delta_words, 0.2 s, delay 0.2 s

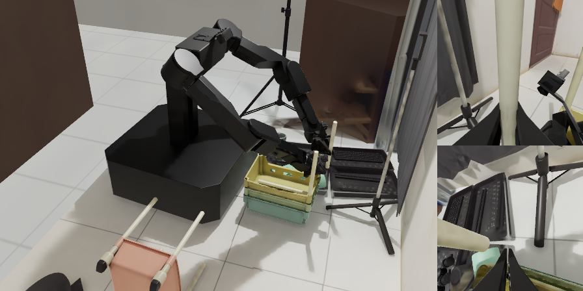R 476 1198 1535, 80 58 13, -14 39 -91, 2. L 499 1096 1545, 30 -2 -95, -95 1 -30, 13. Base. Camera 1403, 0 56 83, 100 0 0

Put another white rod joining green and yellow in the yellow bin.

R left 44 up 14 near 22 tipnear 6 ccw 1 tipright 6 open 14 L tipaway 0 close 13 B500500499
